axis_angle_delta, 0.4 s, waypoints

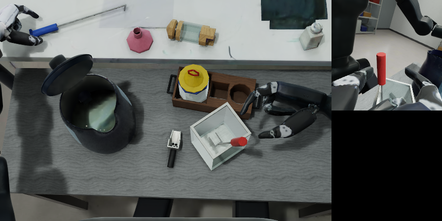R 359 -98 133, -63 77 -10, 73 63 27, 45, tips -1 95 168, -4 160 182, -10 98 117, -31 99 119, -48 100 120. L 610 388 29, 12 -43 -89, 96 28 -1, 58, tips -8 103 160, -6 181 166, 8 110 110, 33 113 109, 41 115 111. Camera 148 -3 849, 31 9 -95, 5 -100 -8

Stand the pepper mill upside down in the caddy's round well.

right position: 0.0 0.0 0.0; gripper: 5.0; thumb: 0.0 0.1 0.0; index: 0.0 0.0 0.0
left position: 2.1 -10.4 13.1; rotation: 0.64 0.12 -0.76 15.9; gripper: 6.3; thumb: 0.0 0.0 0.0; index: 0.0 -0.1 0.0; middle: 0.0 0.0 0.0
